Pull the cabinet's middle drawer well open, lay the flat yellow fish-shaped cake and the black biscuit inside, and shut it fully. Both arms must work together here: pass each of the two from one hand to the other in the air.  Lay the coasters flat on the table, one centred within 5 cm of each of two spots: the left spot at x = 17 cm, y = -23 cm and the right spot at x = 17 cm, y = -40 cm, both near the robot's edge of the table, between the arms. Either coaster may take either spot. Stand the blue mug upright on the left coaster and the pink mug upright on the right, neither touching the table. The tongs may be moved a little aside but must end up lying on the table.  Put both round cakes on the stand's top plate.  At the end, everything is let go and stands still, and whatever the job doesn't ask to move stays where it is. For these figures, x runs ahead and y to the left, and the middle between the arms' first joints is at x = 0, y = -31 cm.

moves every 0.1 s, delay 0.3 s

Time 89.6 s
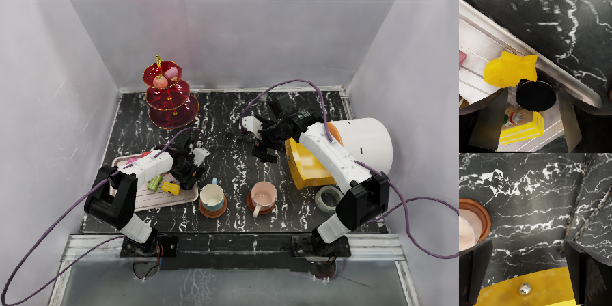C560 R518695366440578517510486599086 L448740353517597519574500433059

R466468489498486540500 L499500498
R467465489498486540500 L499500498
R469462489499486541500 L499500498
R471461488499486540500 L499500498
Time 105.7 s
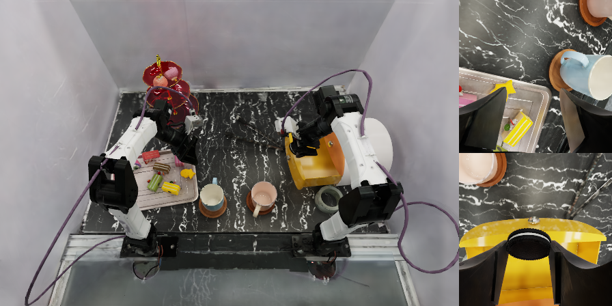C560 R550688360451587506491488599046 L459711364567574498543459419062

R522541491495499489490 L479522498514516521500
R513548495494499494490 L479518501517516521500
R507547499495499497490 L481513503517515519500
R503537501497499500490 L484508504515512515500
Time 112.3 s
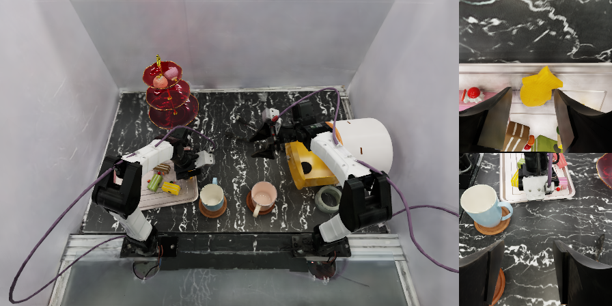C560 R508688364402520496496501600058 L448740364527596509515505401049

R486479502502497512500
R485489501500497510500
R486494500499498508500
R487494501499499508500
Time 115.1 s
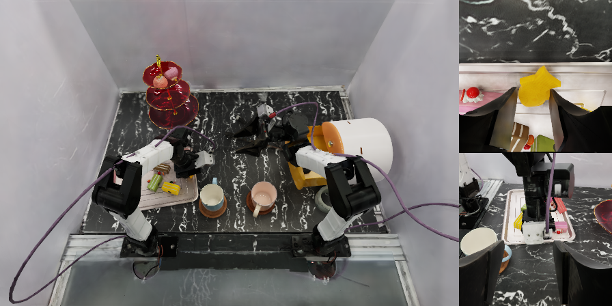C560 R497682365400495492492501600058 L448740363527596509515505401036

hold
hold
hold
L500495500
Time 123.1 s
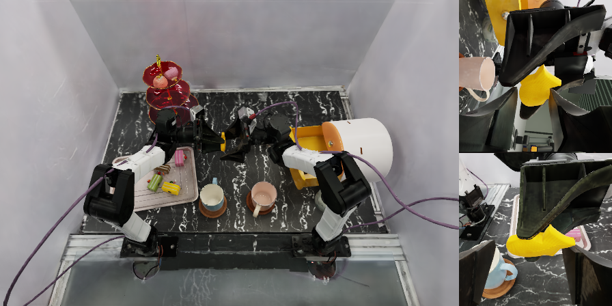C560 R484685363401495490490510599079 L488683364599508508508400503035

hold
hold
hold
hold
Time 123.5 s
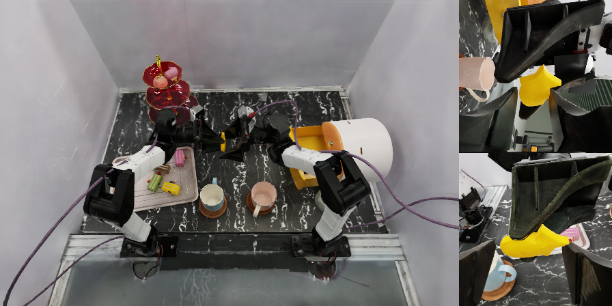C560 R483685364400495492492513599079 L488683364599508508508400503035

R501499499499499500500
R503497498497499500500
R505494498491499499500
R508490498487499499500
R507490497489498499500
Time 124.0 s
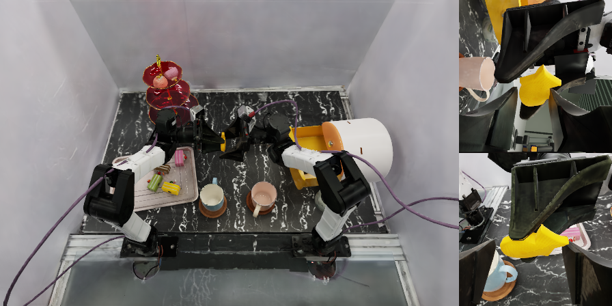C560 R483685364400495492492514599079 L488683364599508508508400503035

R507491498493498499500
R506492498497498499500
R506493498
R505494497
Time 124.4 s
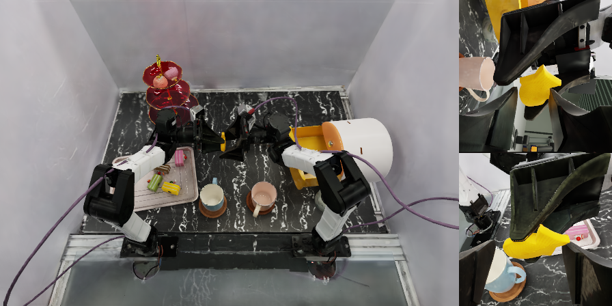C560 R484684363400495492492525597079 L488683364599508508508400503035

R505493497
R505493498
R504493498
R502493497
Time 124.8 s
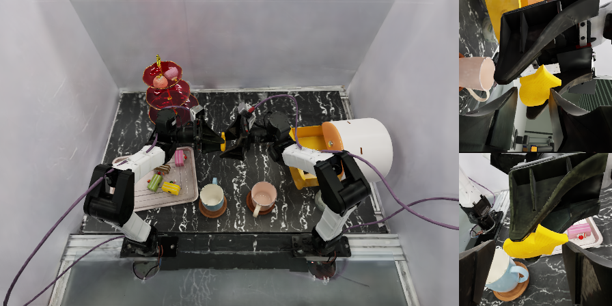C560 R484684363400496492491527596079 L488683364599508508508400503035

R501494498
R500497499
hold
hold
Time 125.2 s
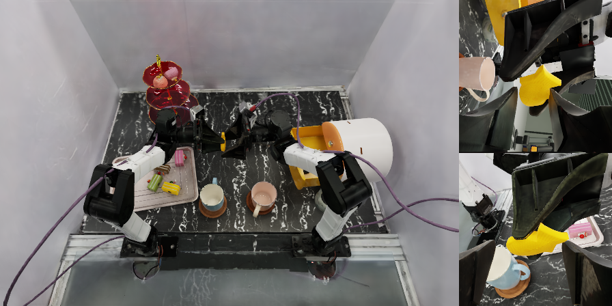C560 R485683363401496491490526596079 L488683364599508508508400503035

hold
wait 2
R499501500499501500460
R500501500499501500460
R500501500500500500460
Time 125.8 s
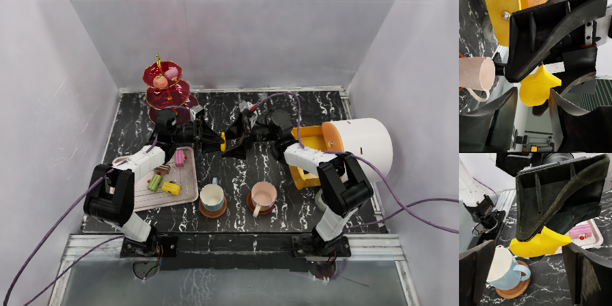C560 R485682363401496490490526596079 L488683364599508508508400503035

R500501498502499501460 L499502503498498500490
R499500498503499501460 L499502503497499500490
R499500498503499501460 L499502502497499500490
R500501499502499501460 L499502502497499500490
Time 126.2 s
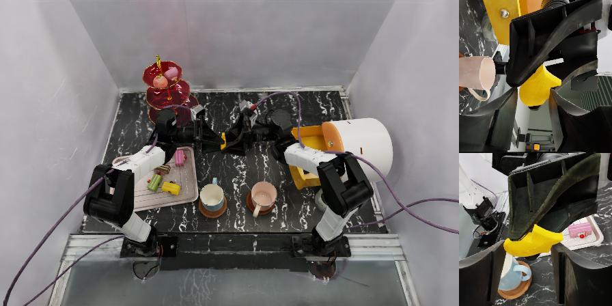C560 R485682363400496492492529595052 L488682363599508507508400500035

R500501499 L500502501497499500490
L500502501497499500490
L500503501496499500490
R500502500 L500504501496499501490
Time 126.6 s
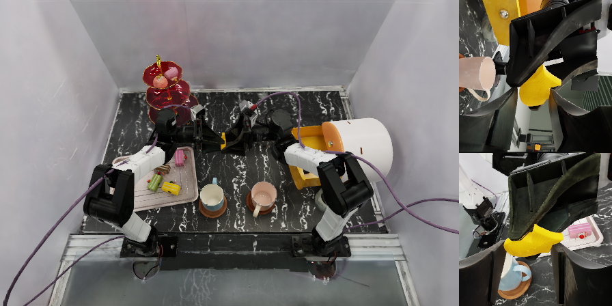C560 R485682363400496492491528596052 L488682363600507507507400499035

R500503500 L500504501496499501490
R500503500 L500505501496499501490
R500503500 L500505501496499501490
R500503500 L500505501496499501490
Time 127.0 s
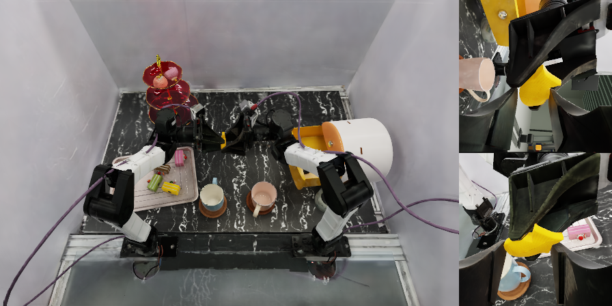C560 R485682363400495492491527596051 L488681363600507507507400499035

R500503500 L500504501496499501490
R500503500 L500504501496499501490
R500503499 L500504501496499501490
R500502499 L500504500497500501490
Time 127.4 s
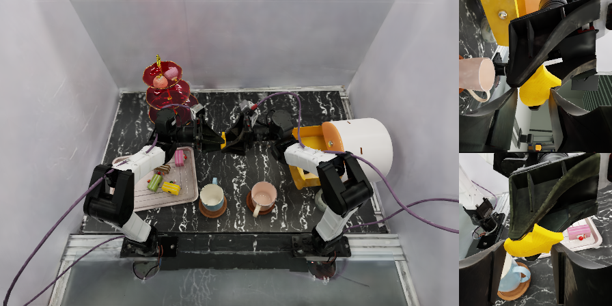C560 R485682364400495492491527596051 L488681363600507507507400499035

R500502499 L500503500
L500502500
hold
hold
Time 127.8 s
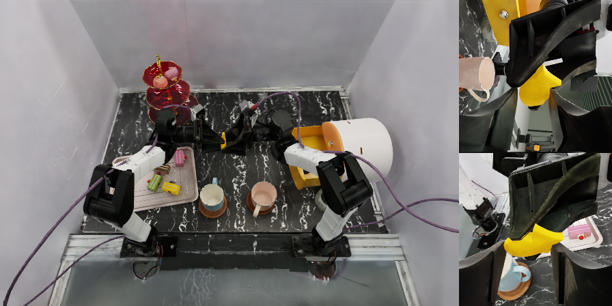C560 R485682363400495492491528596051 L488682363599507507507400501035

hold
hold
L500500501500500500520
R500499500 L500500501500500500520
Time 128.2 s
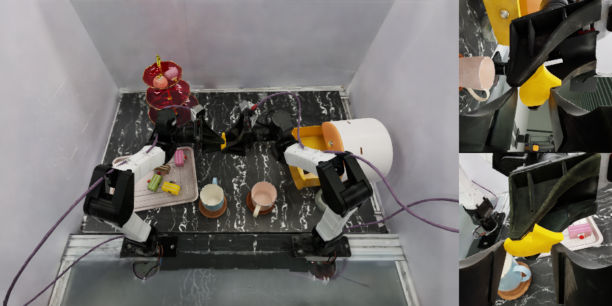C560 R485682363400495492491528596051 L488682363599508507508400501035

L500500502500500500519
R500497499497500499460 L500499502506500499500
R504498499494500499460 L496497502509500499500
R509499499494500499460 L491497501510500499500
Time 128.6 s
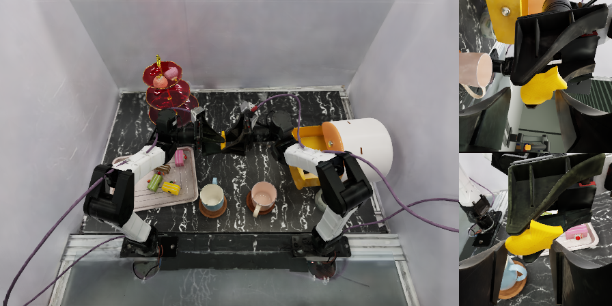C560 R486683364400495492491522597048 L488683363599509507509401509053

R521500500494500497490 L480496500511500499500
R531501500495500496490 L469495499511501499500
R539501503497501490490 L462493495512502498500
R542501504499502485490 L461490487515505498500
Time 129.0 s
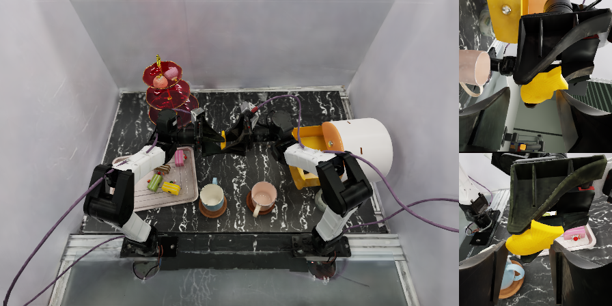C560 R486683363401495490490521597047 L487683363599510508509401514054

R541503504500501480490 L463486479517508497500
R541503504501501477490 L463485476518510497500
R545510503500501473490 L463485476518510497500
R553515501500501469490 L463485477518511497500
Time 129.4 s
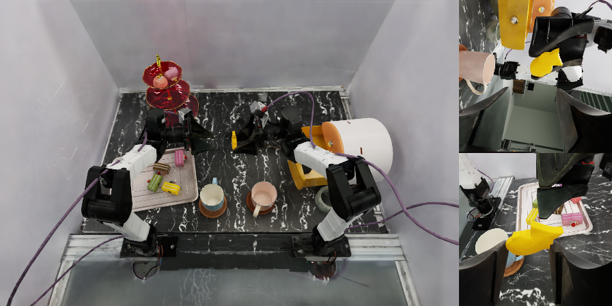C560 R496683365401502490490517598047 L477685368598512515509402519054

R560516499500501466490 L475481480519511497500
R566520498501501463490 L487482480519511496500
R572525496500501459490 L496490481515510495500
R577527492500501456490 L499494484513508494500
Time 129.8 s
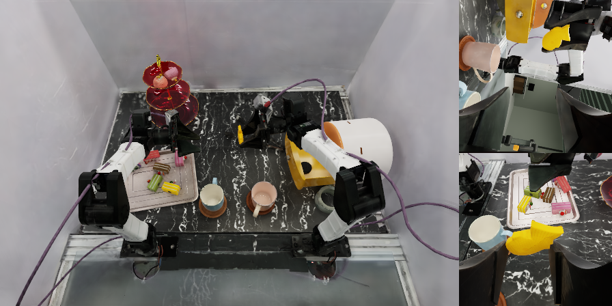C560 R502680369401515491492508599047 L464683366598514515511402517054

R568523485498500461490 L499491489514507493500
R569521482498498461490 L499489492516507493500
R567520479497498462490 L499489492516507493500
R562521480496498464490 L499489493515507494500
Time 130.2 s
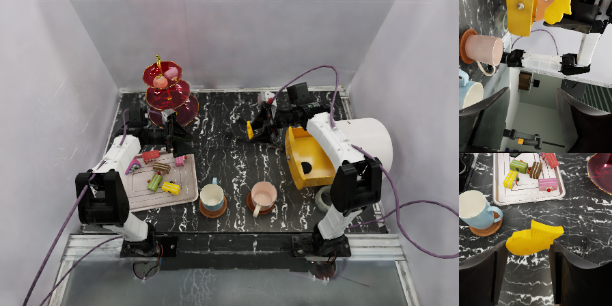C560 R512682374406535498498500600046 L464683364598515513513402517054

R557521481495499467490 L499491494513505495500
R555518485496500468490 L499493495510504496500
R555515489497502469490 L499494497506502497500
R556513491498503470490 L499496498503501498500
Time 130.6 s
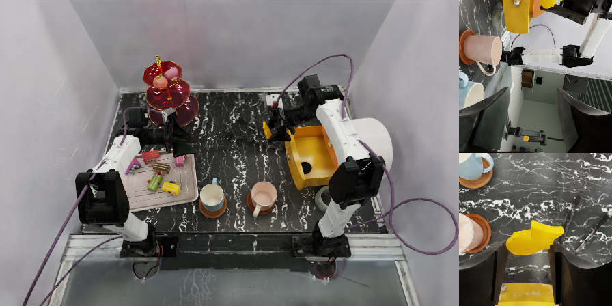C560 R527685374421561500494492600046 L464682362599511510510401508054

R555512492498503470490 L499498499
R556510493499503471490 L500498499
R556508493500503471490
R554512492499504472490
